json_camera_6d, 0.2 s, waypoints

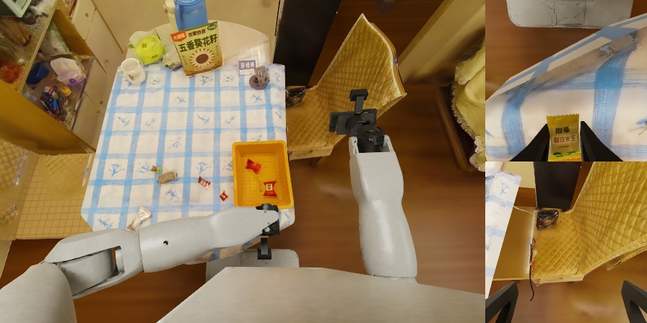R 351 -159 805, 10 -51 85, 99 -4 -14, 89. L 66 235 847, 0 38 92, -100 1 0, 25. Base. Head 0 69. Camera 932, 0 -36 -93
{"right": {"position": [0.351, -0.159, 0.805], "rotation": [-0.105, -0.857, -0.505, 0.989, -0.039, -0.140], "gripper": 0.089}, "left": {"position": [0.066, 0.235, 0.847], "rotation": [0.007, 0.925, -0.381, -1.000, 0.006, -0.005], "gripper": 0.025}, "base": [0.000, 0.000, 0.000], "head": [0.000, 1.198]}

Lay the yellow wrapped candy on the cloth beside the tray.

{"right": {"position": [0.351, -0.159, 0.806], "rotation": [-0.105, -0.857, -0.505, 0.989, -0.039, -0.140], "gripper": 0.089}, "left": {"position": [0.077, 0.247, 0.871], "rotation": [-0.038, 0.925, -0.379, -0.999, -0.038, 0.009], "gripper": 0.000}, "base": [0.000, 0.000, -0.001], "head": [0.000, 1.197]}
